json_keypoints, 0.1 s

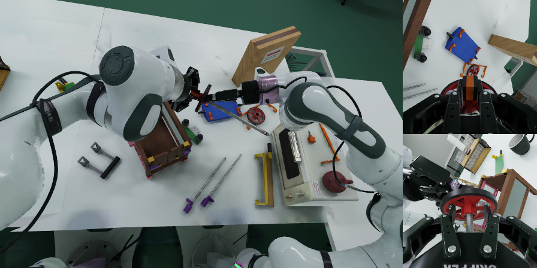R 537 -120 332, -5 95 -32, 53 -25 -81, 52. L 550 -80 335, 43 -51 -74, 68 -35 64, 23. Camera 150 11 868, 43 -18 -89, -2 -98 19
{"right": {"points": [542.6, -233.1, 370.6, 517.8, -110.6, 361.3, 556.4, -128.6, 302.8]}, "left": {"points": [497.8, -18.0, 424.4, 564.3, -87.1, 349.1, 535.1, -72.0, 321.7]}}

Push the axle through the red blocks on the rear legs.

{"right": {"points": [539.2, -234.0, 368.9, 512.7, -111.7, 359.5, 551.7, -129.6, 300.6]}, "left": {"points": [499.2, -14.4, 425.4, 558.6, -78.9, 342.9, 544.7, -71.8, 329.8]}}
